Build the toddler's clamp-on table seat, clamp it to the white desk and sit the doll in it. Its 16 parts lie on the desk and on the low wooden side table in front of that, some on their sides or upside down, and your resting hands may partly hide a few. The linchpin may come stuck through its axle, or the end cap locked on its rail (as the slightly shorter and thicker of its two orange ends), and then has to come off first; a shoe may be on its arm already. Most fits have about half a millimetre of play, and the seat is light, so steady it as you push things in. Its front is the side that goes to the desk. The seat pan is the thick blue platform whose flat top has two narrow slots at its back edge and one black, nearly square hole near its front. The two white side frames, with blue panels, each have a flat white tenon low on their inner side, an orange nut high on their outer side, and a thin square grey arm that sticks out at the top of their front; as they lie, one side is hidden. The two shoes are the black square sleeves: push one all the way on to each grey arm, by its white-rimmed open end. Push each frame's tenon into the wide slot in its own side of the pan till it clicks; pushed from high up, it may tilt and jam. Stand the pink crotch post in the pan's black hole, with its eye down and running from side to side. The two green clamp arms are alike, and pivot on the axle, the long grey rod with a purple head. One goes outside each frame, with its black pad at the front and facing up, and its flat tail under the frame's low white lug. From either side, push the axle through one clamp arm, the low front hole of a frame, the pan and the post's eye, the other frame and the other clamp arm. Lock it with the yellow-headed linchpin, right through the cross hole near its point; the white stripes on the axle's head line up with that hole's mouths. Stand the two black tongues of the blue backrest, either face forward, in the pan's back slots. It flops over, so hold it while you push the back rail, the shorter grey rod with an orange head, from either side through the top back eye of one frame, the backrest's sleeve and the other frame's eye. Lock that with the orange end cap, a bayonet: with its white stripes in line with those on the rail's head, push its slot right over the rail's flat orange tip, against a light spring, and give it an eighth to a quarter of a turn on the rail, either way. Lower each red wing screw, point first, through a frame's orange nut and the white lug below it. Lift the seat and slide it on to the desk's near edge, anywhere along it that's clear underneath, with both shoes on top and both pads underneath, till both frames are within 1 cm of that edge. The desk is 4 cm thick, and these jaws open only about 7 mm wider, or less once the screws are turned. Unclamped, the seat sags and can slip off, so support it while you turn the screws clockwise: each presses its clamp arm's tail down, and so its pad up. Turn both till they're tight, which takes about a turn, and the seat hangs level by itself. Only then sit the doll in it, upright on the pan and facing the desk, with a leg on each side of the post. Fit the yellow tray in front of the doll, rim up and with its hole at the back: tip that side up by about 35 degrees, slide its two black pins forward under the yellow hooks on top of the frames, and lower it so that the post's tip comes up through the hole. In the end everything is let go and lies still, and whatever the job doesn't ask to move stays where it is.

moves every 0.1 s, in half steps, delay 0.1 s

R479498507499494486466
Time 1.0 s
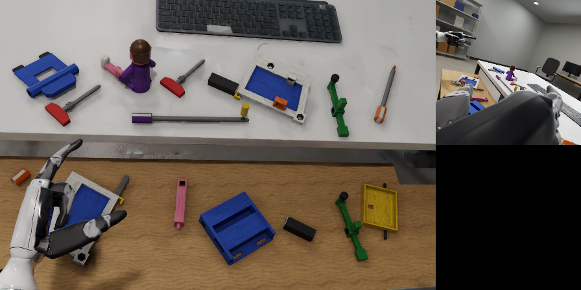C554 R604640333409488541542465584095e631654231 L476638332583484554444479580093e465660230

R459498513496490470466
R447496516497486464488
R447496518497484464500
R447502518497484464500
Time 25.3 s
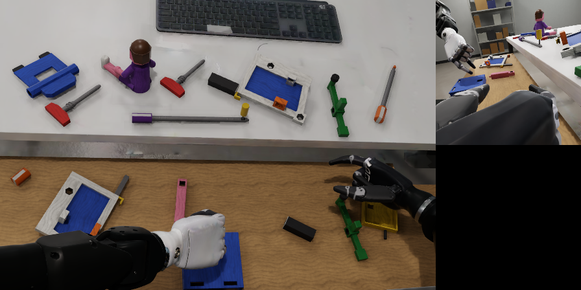C554 R576685370400502505505516599054e611657286 L513695338500586551600497505050e437632292

hold
hold
L492478524504506498487
L482456549508514497487
L477472567508514499495
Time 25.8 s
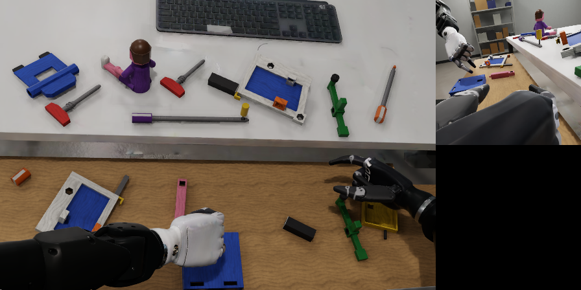C554 R576685370400502505505516599054e611657286 L512693340502586552600497502046e437631293

L475500564504510502500
L485514547500508502500
L494518530498504502500
L497522518496502502500e518490527
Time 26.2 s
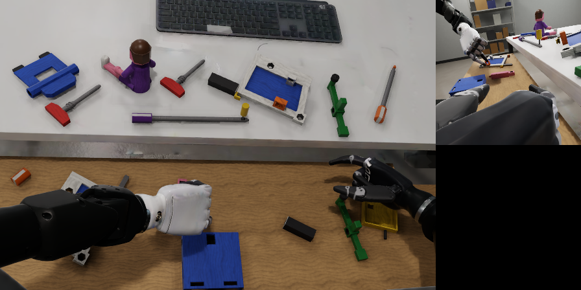C554 R576685370400502505505516599055e611657286 L507692351504584554600498496043e437626298

L501520512e516488527
L501512516500502502500
L503510512
L505510508498502500500
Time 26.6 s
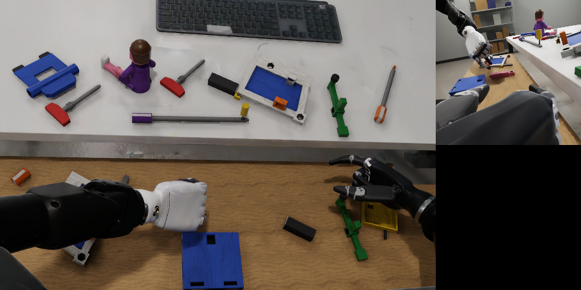C554 R576685370400502505505516599055e611657286 L505696354502586551600500496043e440625302

L504512506
L502510506
L504510504498500500500
L504506500e507492513
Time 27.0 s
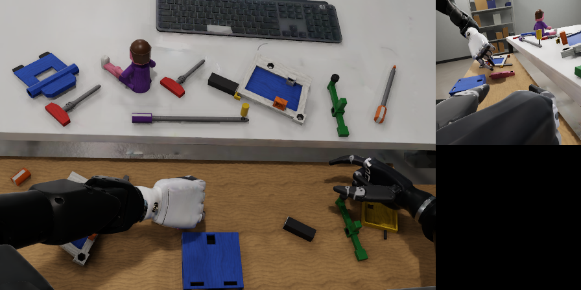C554 R576685370400502505505516599055e611657286 L505698356502586551600500497043e441625303

L506502498e505492512
L504498502
L506498502
L506498500
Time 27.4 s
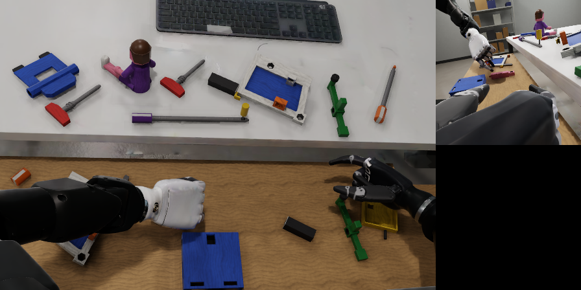C554 R576685370400502505505516599055e611657286 L505699355501587550600501497043e442624305

L506498500
L506498498
L504498500
hold
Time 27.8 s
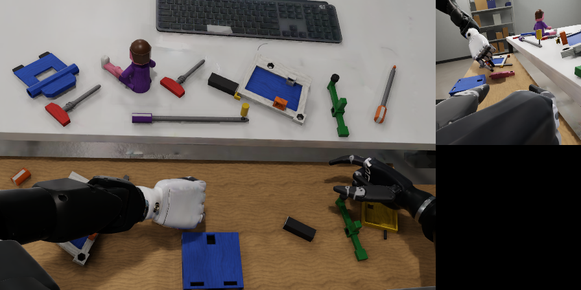C554 R576685370400502505505516599055e611657286 L505699356502587550600500496043e443625305

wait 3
L501516508
L501528514
L501532514
L501526508
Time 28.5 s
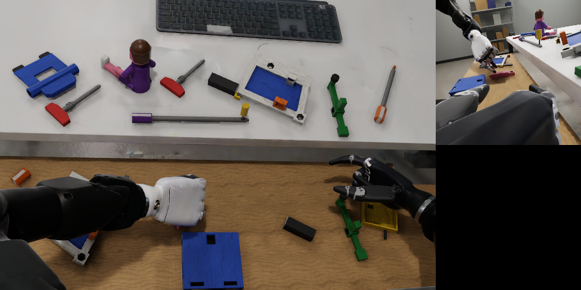C554 R576685370400502505505516599055e611657286 L506701358502586550600499497043e445626306

L500522506
L500520506
L500518506
L500518504
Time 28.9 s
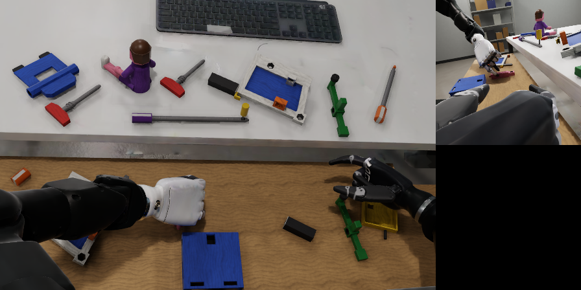C554 R576685370400502505505516599055e611657286 L506705360502587550600499497043e448628306

L500516504
L498516502500502500480
L500512500500502500480
L498510500500500502474
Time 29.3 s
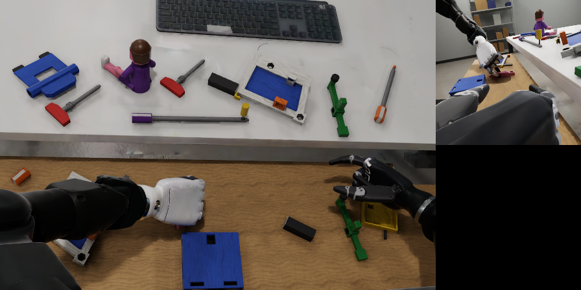C554 R576685370400502505505516599055e611657286 L506707361503586550600499496026e450630307

L498506498500500502481
L498504498500500502489
L498504498500500502489
L498504498500500502489
L498502498
L498504498
L498502498
hold
L496504500
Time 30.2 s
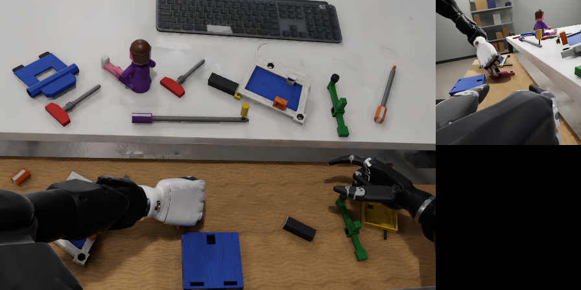C554 R576685370400502505505516599055e611657286 L506707361503586550600499496016e450630307

L496502500
hold
L498482500
L496462504
L496450506
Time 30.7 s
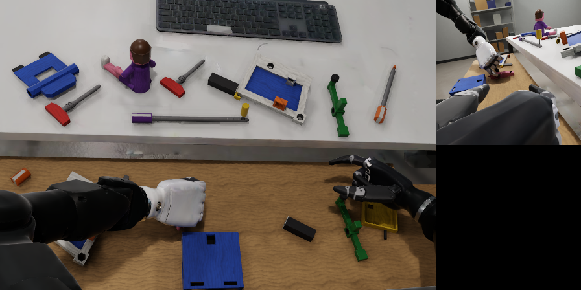C554 R576685370400502505505516599055e611657286 L506707360502587550600500496016e449629307

L497444512
L499460512
L499478510
L500490506
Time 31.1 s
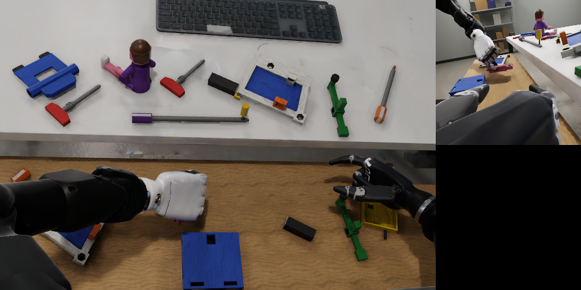C554 R576685370400502505505516599055e611657286 L506700360502587550600500495016e446625307

L502492506
L500492506
L500492506
L500494504
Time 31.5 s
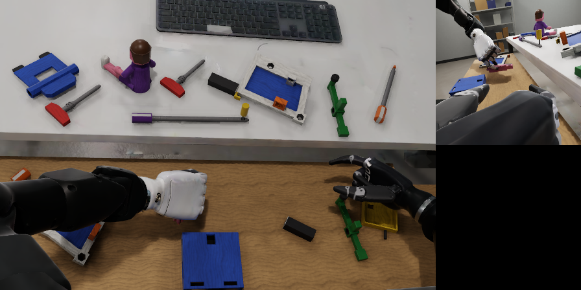C554 R576685370400502505505516599055e611657286 L506700360502587550600500496016e446625307

L502496502
hold
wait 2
L504488496493490489490
L507476492483482481490
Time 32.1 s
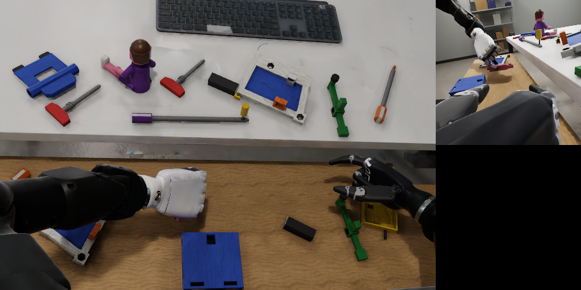C554 R576685370400502505505516599055e611657286 L506699361503587549600498497016e445625307

L505474490481478481490
L503476490479478480490
L505480486479478480490e486490493
L503484486479478480490e486490493
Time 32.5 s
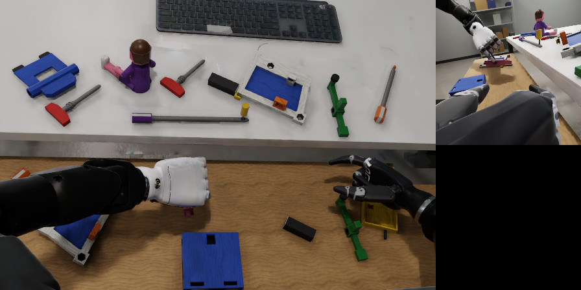C554 R576685370400502505505516599055e611657286 L508693359511592537598483514016e443624305

L501484486481478483490
L503480492481478481490
L505482490482478479490
L503488488479478480490
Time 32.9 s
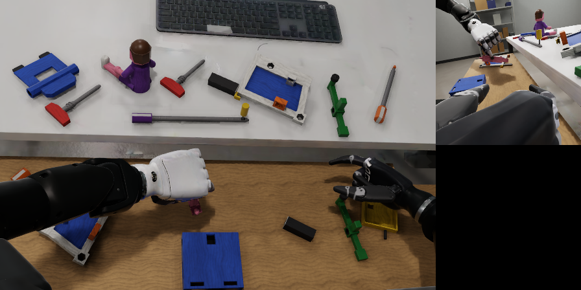C554 R576685370400502505505516599055e611657286 L510688357520595525591472532016e440623303

L505490486479478480490
L505488490479476480490
L505490488479476480490e491504487
L503492488479478480490e491504485
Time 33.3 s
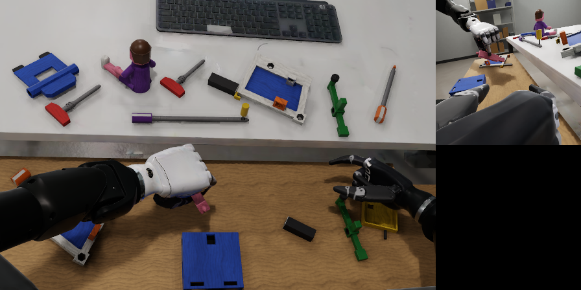C554 R576685370400502505505516599055e611657286 L512685355532594515579465550016e438625300

L503494488481478483490
L505494488479476480490
L505496484479478480490
L505498486479478480490
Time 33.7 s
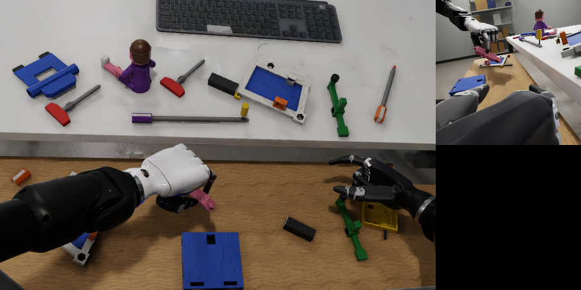C554 R576685370400502505505516599055e611657286 L513682353544590507565463567016e437627297

L507500486477476480490
L509502487477478480490
L509502485480478478490
L509502487480476478490
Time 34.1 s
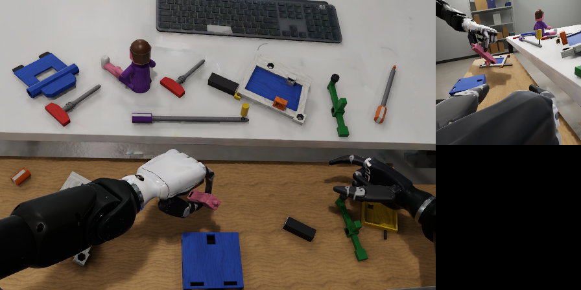C554 R576685370400502505505516599055e611657286 L514681351556583502547466581016e436630293

L509506485480478478490
L511506485479478480490
L509506487479476480490
L511504487480476478490
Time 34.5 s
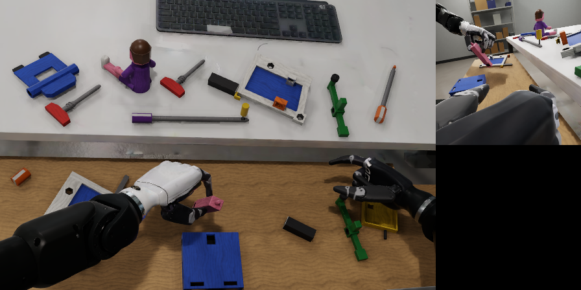C554 R576685370400502505505516599055e611657286 L516681349568574500529474592016e437635288

L509508487478476478490
L511510485478478478490
L509512487480478478490
L509512487480476478490e519538461
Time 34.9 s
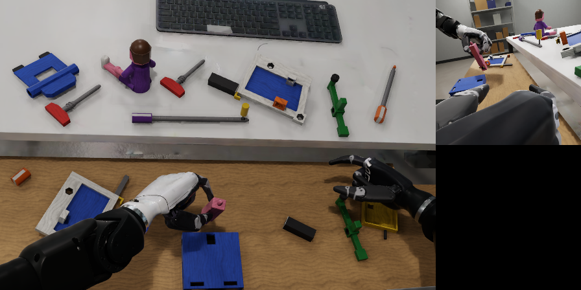C554 R576685370400502505505516599055e611657286 L518681347578562501511485598016e439640283

L507510490487484487490e514526471
L509512487487486487490
L507512488483482485490
L505510492489486489490
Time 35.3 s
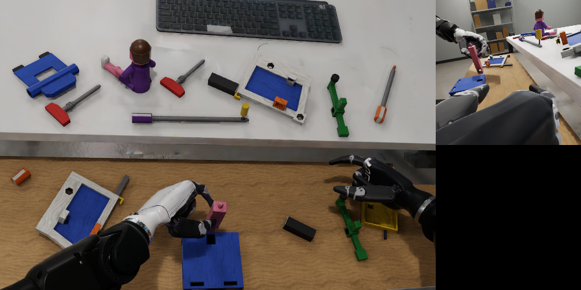C554 R576685370400502505505516599055e611657286 L519683345585553504498496600016e441645278

L505510492494494496490
L500504498
hold
hold
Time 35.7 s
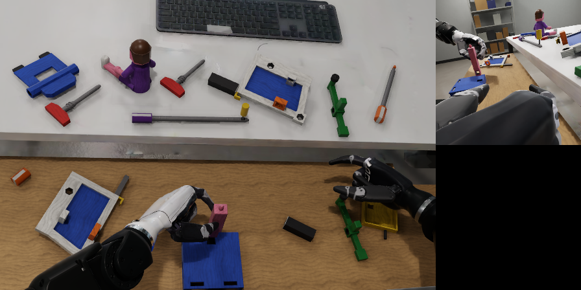C554 R576685370400502505505516599055e611657286 L520684344586550505494499600016e442647276

L498504500
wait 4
L502506500
L500512498
L502516496
L500516496
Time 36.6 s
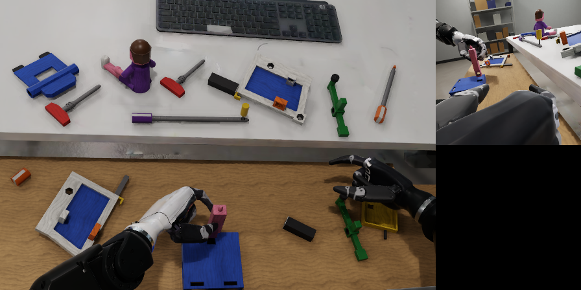C554 R576685370400502505505516599055e611657286 L519685344586550506493500600016e443647275

L502514496
L502508496
L502504496
Le495494508
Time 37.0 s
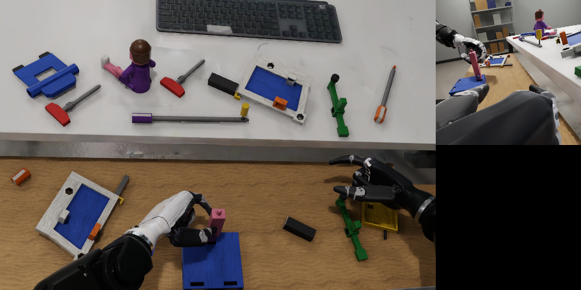C554 R576685370400502505505516599055e611657286 L519687344586550506493500600016e443648275

Le495494508
hold
L500496504
hold
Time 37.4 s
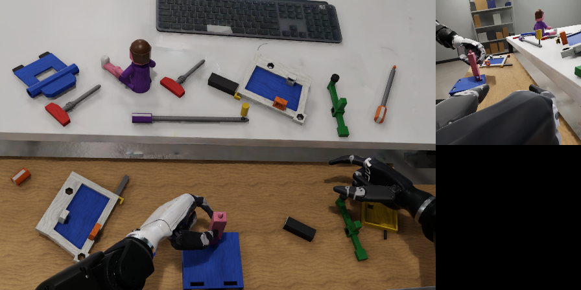C554 R576685370400502505505516599055e611657286 L520688343587550506493500600016e443648275

hold
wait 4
L496496504
L494494506498500502490
L498500504
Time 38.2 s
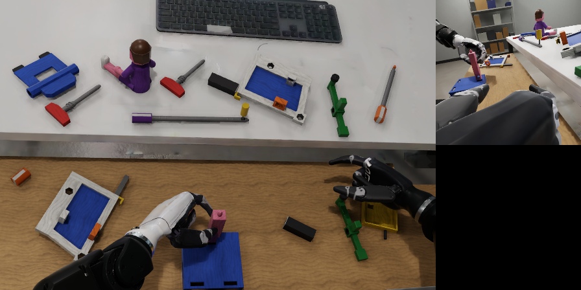C554 R576685370400502505505516599055e611657286 L519687344586550506493500600016e443647276

L502510500
L504516496
L504516496
L504518496
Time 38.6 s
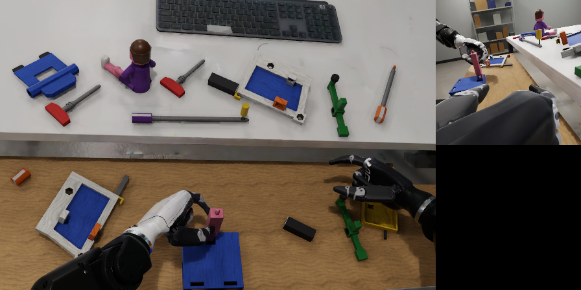C554 R576685370400502505505516599055e611657286 L519688345586551506493500600016e443647276

L502522496
L500526496
L498530494
L499532492
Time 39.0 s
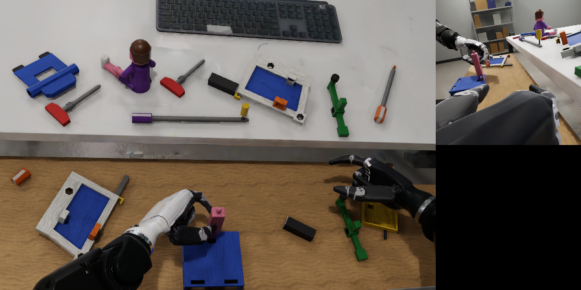C554 R576685370400502505505516599055e611657286 L520689346587548507493498600016e444648277

L499536488494500504490e504502504
L499542486494500506490e506502504
L497544484491500507490
L497542482489500507490
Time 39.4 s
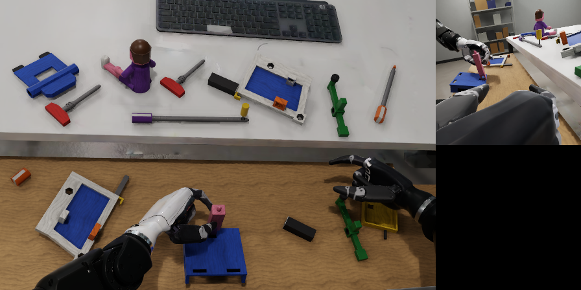C554 R576685370400502505505516599055e611657286 L520689347588547509492495600016e445648278

L498540478489502507490
L496540476489502507490
L498540476489502507490
L498540476489502507490
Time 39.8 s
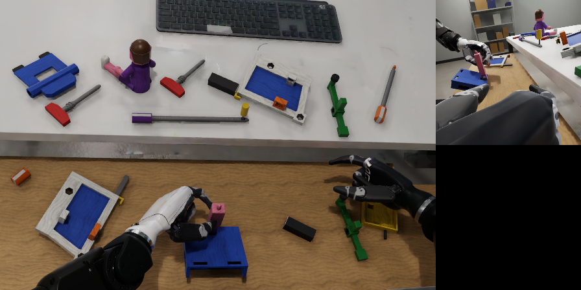C554 R576685370400502505505516599055e611657286 L520689348588547510492494600016e445648278

L498540476487502507490
L496540474487502507490
L496538474489502507490
L496540474489502507490
L498540474489502507490
L498538474487502507490
L496538474487502507490
L496540474489502507490
L500500500500500500490
hold
L500506496
L500506496
L499496490496500504490
L495486484492500505490
L493480481490502505490
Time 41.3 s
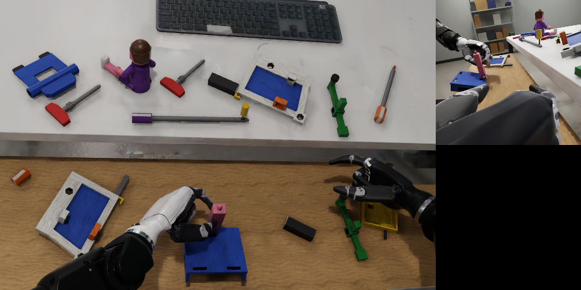C554 R576685370400502505505516599055e611657286 L520689347587548509492496600016e444647278

L495478482492502505490
L497486490
L500494496
hold
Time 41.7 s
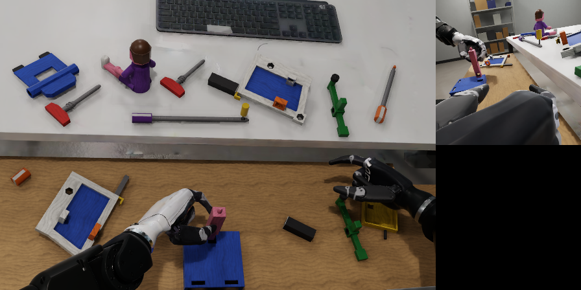C554 R576685370400502505505516599056e611657286 L519686344586551506493500600016e441645278

hold
hold
L506506498498500496490
L510512499497500490490
L510516497499500492490
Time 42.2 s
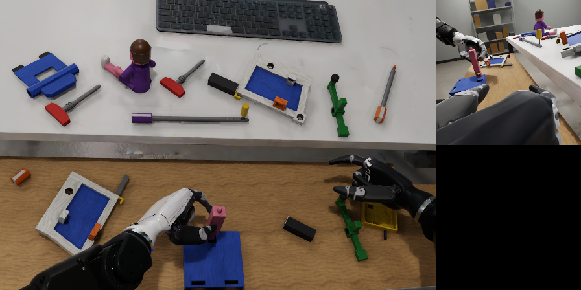C554 R576685370400502505505516599056e611657286 L519686344587550506493500600016e441645277

L504518494
L504516494
L502514496
L504516496
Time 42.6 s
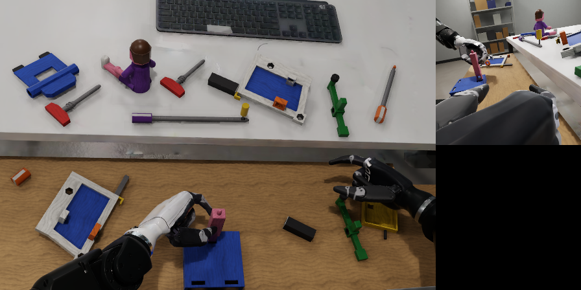C554 R576685370400502505505516599056e611657286 L520688344588548506493501600016e443647277

L504520498e506502506
L502514498e503498508
L502514498
L502510500
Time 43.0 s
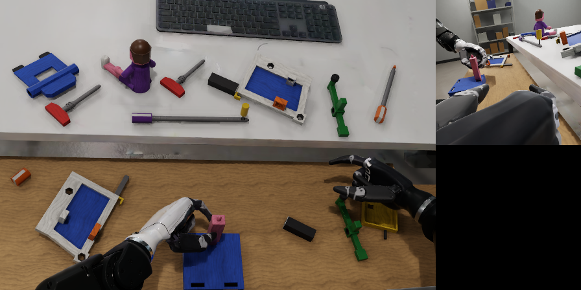C554 R576685370400502505505516599056e611657286 L520692343588548505493502600016e444647277

L502512500500500500490
L502512500
L502514500
L504512498
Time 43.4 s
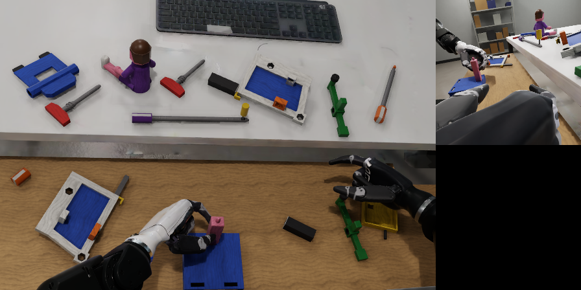C554 R576685370400502505505516599056e611657286 L520694344588548505493502600016e444648278

L504506498
L502504498
L502504498
L502504498
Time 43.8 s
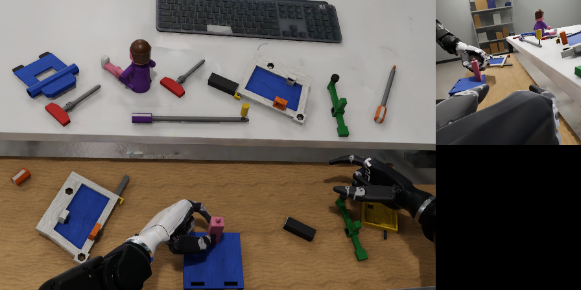C554 R576685370400502505505516599056e611657286 L520695344588547505493502600016e445648278

hold
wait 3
L500502498500500500514
L500502498500500500511
L500502498500500500506
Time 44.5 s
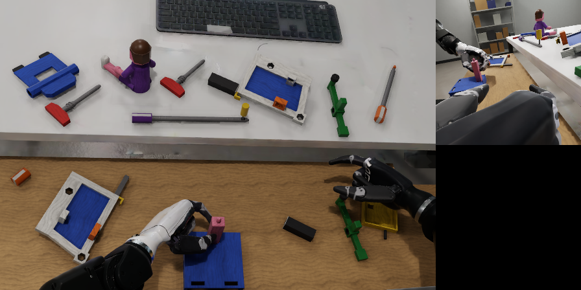C554 R576685370400502505505516599056e611657286 L520695344588547505493501600017e445648278

hold
hold
hold
L494500500500500502515
L490498501500500502515
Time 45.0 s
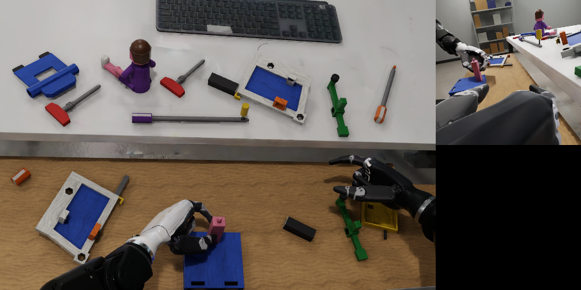C554 R576685370400502505505516599056e611657286 L521695344588547505493501600020e445648278

L482488503500500500508
L473478506
L472476504
L474478504
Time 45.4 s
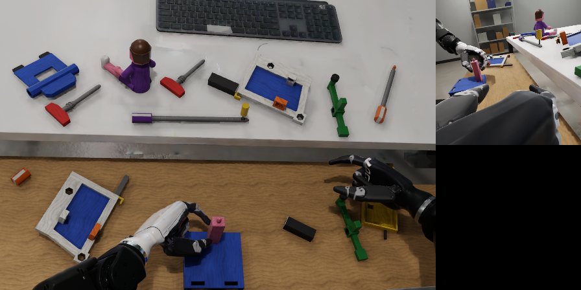C554 R576685370400502505505516599056e611657286 L517694343587549505493502600028e443647277

L478480504
L482482505
L486482505
L486482505
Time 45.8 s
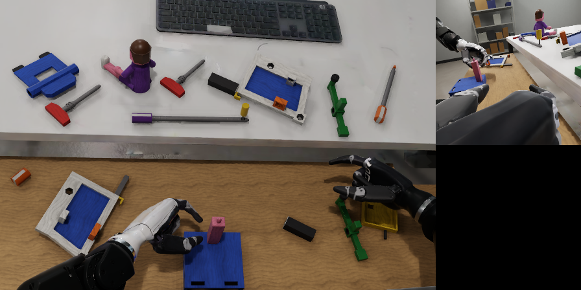C554 R576685370400502505505516599056e611657286 L513693343587549505493502600028e440644276

L486482503
L488484503
L494486504
L498488504
